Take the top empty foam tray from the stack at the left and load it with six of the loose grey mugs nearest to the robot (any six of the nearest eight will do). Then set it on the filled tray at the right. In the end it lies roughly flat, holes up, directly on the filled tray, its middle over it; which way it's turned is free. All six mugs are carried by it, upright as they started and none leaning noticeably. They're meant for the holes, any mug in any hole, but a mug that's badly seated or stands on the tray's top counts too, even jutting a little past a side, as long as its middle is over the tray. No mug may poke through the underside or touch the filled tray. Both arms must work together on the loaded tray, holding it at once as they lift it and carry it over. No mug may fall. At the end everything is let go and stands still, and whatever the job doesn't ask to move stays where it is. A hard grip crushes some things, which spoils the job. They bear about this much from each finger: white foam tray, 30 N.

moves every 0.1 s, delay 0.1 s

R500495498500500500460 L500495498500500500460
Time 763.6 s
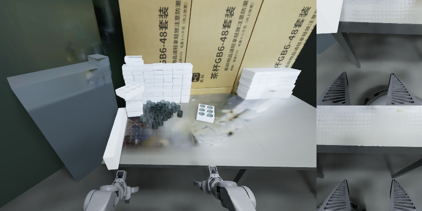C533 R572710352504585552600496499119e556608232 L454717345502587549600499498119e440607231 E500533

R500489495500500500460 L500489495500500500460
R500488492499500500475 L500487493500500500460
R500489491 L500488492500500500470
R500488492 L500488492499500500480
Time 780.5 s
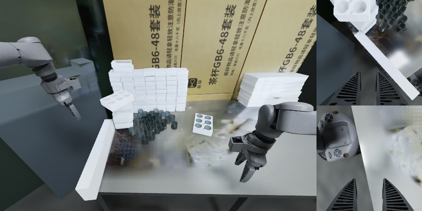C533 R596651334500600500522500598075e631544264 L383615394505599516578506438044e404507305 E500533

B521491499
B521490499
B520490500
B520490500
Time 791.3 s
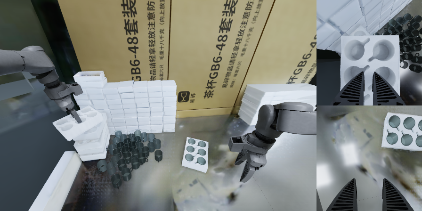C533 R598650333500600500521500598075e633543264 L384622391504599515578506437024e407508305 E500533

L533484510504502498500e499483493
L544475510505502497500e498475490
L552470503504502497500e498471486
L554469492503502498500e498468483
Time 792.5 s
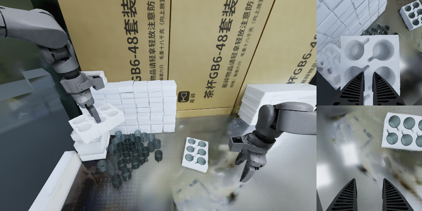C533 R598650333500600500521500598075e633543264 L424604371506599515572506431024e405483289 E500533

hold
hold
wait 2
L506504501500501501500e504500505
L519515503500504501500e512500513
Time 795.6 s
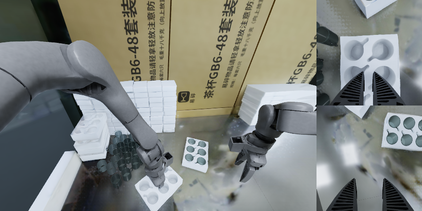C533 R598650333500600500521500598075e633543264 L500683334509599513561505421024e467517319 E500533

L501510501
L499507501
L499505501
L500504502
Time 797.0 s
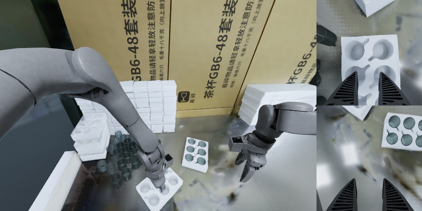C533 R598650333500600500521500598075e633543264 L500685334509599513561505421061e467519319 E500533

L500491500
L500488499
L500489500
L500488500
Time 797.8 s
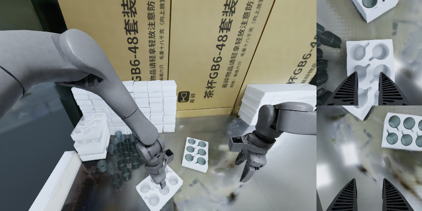C533 R598650333500600500521500598075e633543264 L501677334509599514561505421061e465511319 E500533

hold
hold
L487500508499495501500e493500502
L453501528496485503500e473501505
L413501544493474503500e451504506
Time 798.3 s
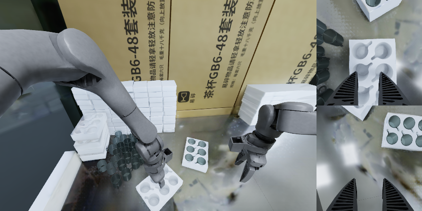C533 R598650333500600500521500598075e633543264 L496677337507599512565505424061e462511319 E500533

L390501541491468502500e439506504
L396499525491469501500e442507500
L429498510494478500500e460506497
L470500502497490499500e482503498
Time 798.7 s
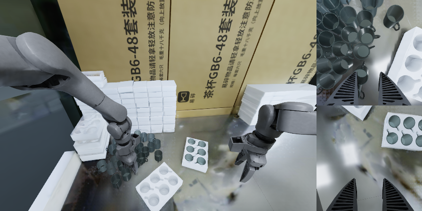C533 R598650333500600500521500598075e633543264 L458677350501600502589500455061e443513320 E500533

L494501500499497499500
hold
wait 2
L500506498
L500510496
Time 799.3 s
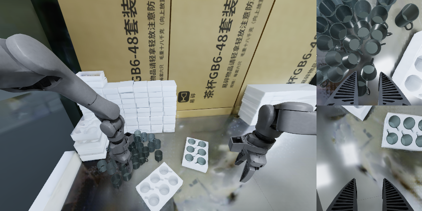C533 R598650333500600500521500598075e633543264 L453677350501600500592499460061e439514320 E500533

L500512498
L499513501
L500512502e495514501
L501511501e493513501
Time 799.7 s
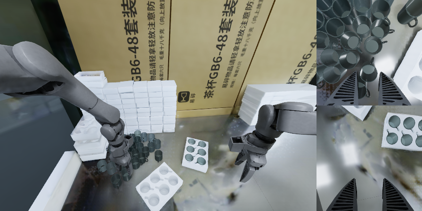C533 R598650333500600500521500598075e633543264 L454681349502600500592499460061e439517320 E500533

L497509498
L498507499
L500503501500500501495
L500502501500500501495
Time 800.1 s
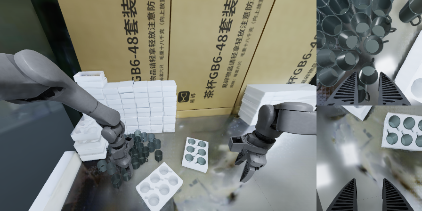C533 R598650333500600500521500598075e633543264 L453684349501600500592499460061e438520320 E500533

L501501500500501500492
L501501500500501500492e495503500
L501500500500500500492e495502499
L498501499500500500492
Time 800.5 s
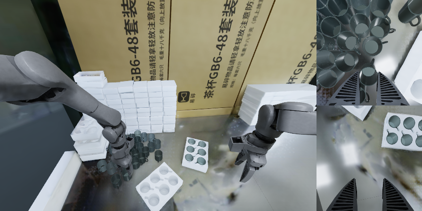C533 R598650333500600500521500598075e633543264 L454684349501600500592499460050e437521320 E500533

L498496500500500500495
L500492501500500500495
L501487502500500500506
L501485501
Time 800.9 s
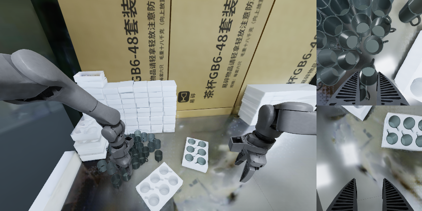C533 R598650333500600500521500598075e633543264 L453683349501600500592499460049e437519320 E500533

L501484502
L501490502
L500490502
L500487501
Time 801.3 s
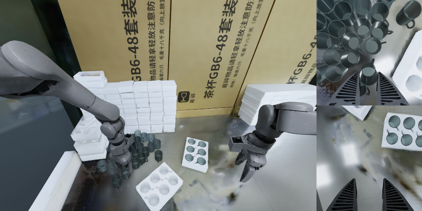C533 R598650333500600500521500598075e633543264 L453678349501600500592499460049e436515319 E500533

L501484502
L501483502
L501483501
L500484502
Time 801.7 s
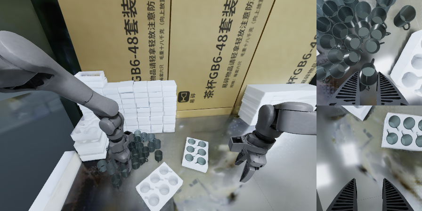C533 R598650333500600500521500598075e633543264 L453672349501600500592499460049e434511318 E500533

L500490502
L501496502
hold
hold
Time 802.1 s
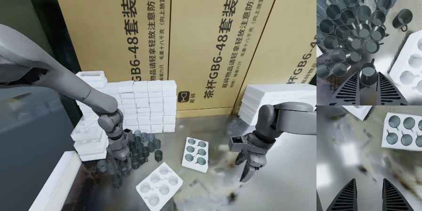C533 R598650333500600500521500598075e633543264 L453669349501600500592499460049e434508318 E500533

hold
L506498501501505500500e503498500
L522496503503516500500e516492502
L541493503505529500500e534485502
L555491495506541500500e547480500
L559492480504548500500e555478496
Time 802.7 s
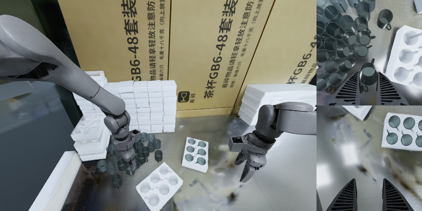C533 R598650333500600500521500598075e633543264 L463668349501600504576502435049e443505318 E500533

L553494464500549500500e557480492
L539496454497545502500e553483489
L523498455496536503500e543488488
L510499469496523502500e528493491
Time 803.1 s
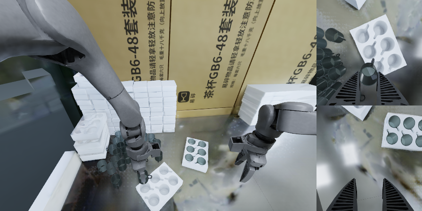C533 R598650333500600500521500598075e633543264 L480666334502600502522501402049e462498315 E500533

L504499488498510501500e512497496
L503499499
L503500500
hold
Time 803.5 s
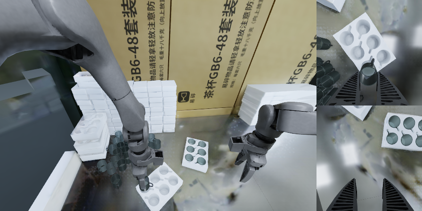C533 R598650333500600500521500598075e633543264 L481666329501600499509499400049e468496313 E500533

hold
hold
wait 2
L500504501
L501507502
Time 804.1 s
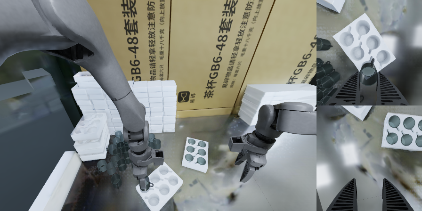C533 R598650333500600500521500598075e633543264 L482666329501600499508499400049e468496313 E500533

L500508502
L499507501e492508505
L500506501e491507505
L499506500
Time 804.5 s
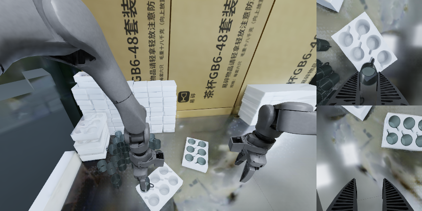C533 R598650333500600500521500598075e633543264 L482668329501600499507499400049e468499314 E500533

L500505500
L500504501
L500504501
L500505501e492506504
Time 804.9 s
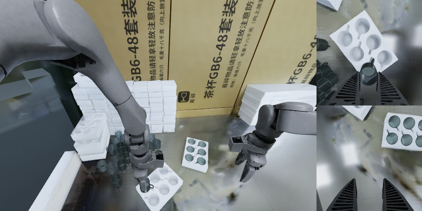C533 R598650333500600500521500598075e633543264 L482670329501600499507499400049e466501315 E500533

L500507501e491508505
L499508501
L499508500
L500509501
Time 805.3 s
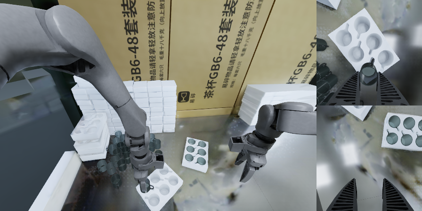C533 R598650333500600500521500598075e633543264 L482672329501600499507499400049e465503317 E500533

L500510501
L500510501
L500509500
L501509500e493510504
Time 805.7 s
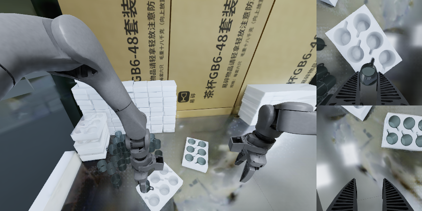C533 R598650333500600500521500598075e633543264 L481676329500600499508499400049e465506318 E500533

L501506500e492507504
L499505500
L500505501
L500505501
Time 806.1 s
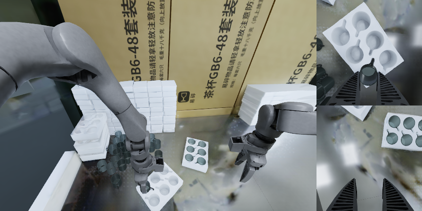C533 R598650333500600500521500598075e633543264 L482678329501600499507499400049e463509319 E500533

L500504501
L500503501500499500514
L500502501500499500513
L499501500500499500508
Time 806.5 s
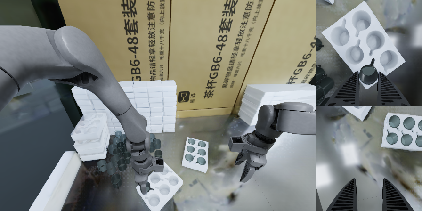C533 R598650333500600500521500598075e633543264 L482679330501600499508499400057e463510319 E500533

hold
hold
hold
L500494500
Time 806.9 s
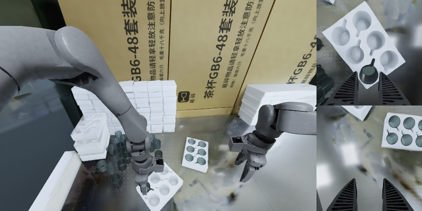C533 R598650333500600500521500598075e633543264 L482679330501600499508499400061e463510319 E500533

L500488500
L500488501
L500490501
L501492500500500500495
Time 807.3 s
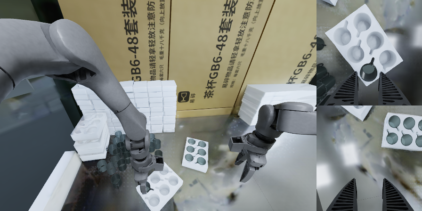C533 R598650333500600500521500598075e633543264 L481676329501600499508499400061e463507318 E500533

L501493500500500500495e493495500
L500495501500500500492e493497501
L499498502500500500492
L500500501500501500492
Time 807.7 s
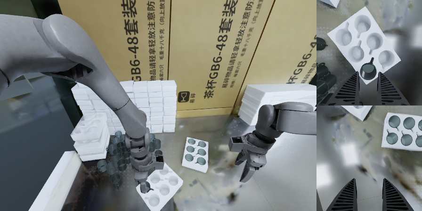C533 R598650333500600500521500598075e633543264 L482674329501600499509499400051e461506318 E500533

L500500501500501500492
L500499501500500500492
L500499501500500500492
L500500501500500500492
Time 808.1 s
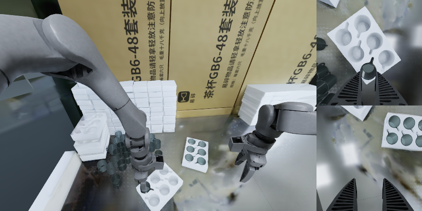C533 R598650333500600500521500598075e633543264 L482674329501600499508499400038e461506318 E500533

L501500500500500499492
L501500501500500499492
L501500500500500500492
L500500500500500500492
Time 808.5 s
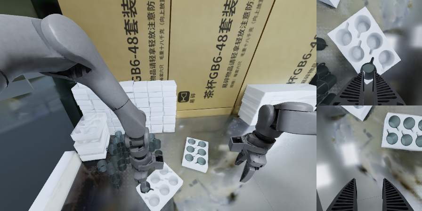C533 R598650333500600500521500598075e633543264 L482674329501600499508499400024e461506318 E500533

hold
hold
hold
hold
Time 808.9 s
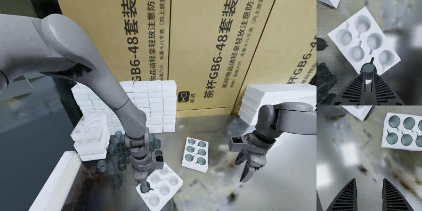C533 R598650333500600500521500598075e633543264 L482674329501600499508499400018e461506318 E500533

L499502508e498502501
L496505528501499498500e494508503
L485507551501498498500e488514505
L472507564e484519506
L460505564e484520506
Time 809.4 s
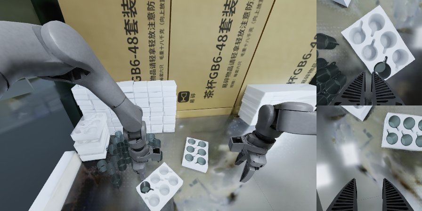C533 R598650333500600500521500598075e633543264 L478675344503600499509499400018e458509319 E500533

L456503551500498501500e486518505
L468501532500498502500e491513503
L486502513e496507502
L496502502
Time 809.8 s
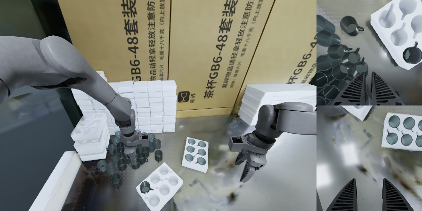C533 R598650333500600500521500598075e633543264 L464676361501600500511499401018e453515321 E500533

hold
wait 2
L499505500
L499510502
L500513501
